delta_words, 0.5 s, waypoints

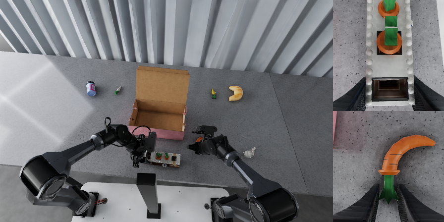R 177 819 337, -14 94 31, 99 15 1, 21. L -60 794 288, 47 88 -6, -11 -1 -99, 46. Camera 834, 2 83 56, 100 -3 0

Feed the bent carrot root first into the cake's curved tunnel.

R right 1 up 39 near 2 tipnear 1 close 21 L up 41 near 1 tipaway 0 close 46
